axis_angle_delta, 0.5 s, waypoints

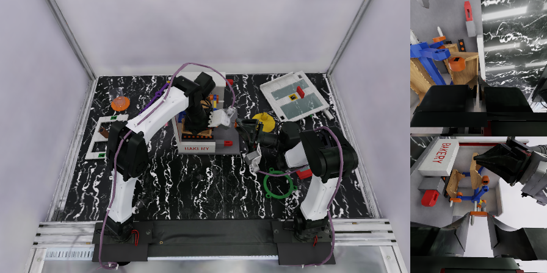R 354 -102 144, 28 96 -2, 0 3 100, 40. L 333 54 140, -3 -27 -96, -99 14 -1, 3. Camera -183 11 959, 52 1 -86, 0 -100 -1

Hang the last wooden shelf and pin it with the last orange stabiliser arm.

right position: 0.0 0.0 0.0; rotation: -0.01 -0.12 0.99 0.1; gripper: 0.0
left position: 0.9 -0.5 0.0; rotation: 0.00 0.12 0.99 7.8; gripper: 0.0
